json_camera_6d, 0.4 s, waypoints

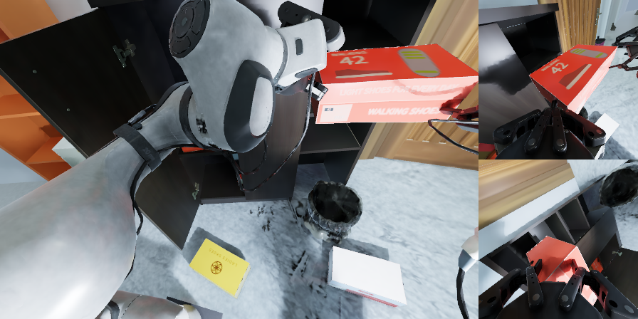R 467 -139 421, -21 -34 92, -44 87 23, 70. L 176 -173 464, 66 -10 74, 60 67 -44, 0. Camera 1218, -12 -67 -73
{"right": {"position": [0.467, -0.139, 0.421], "rotation": [0.873, 0.355, 0.334, -0.440, 0.869, 0.225], "gripper": 0.070}, "left": {"position": [0.176, -0.173, 0.464], "rotation": [0.453, -0.737, -0.501, 0.596, 0.668, -0.445], "gripper": 0.000}}

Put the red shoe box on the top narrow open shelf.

{"right": {"position": [0.451, -0.203, 0.392], "rotation": [0.874, 0.334, 0.353, -0.414, 0.892, 0.180], "gripper": 0.070}, "left": {"position": [0.243, -0.225, 0.413], "rotation": [0.374, -0.697, -0.612, 0.544, 0.699, -0.465], "gripper": 0.000}}
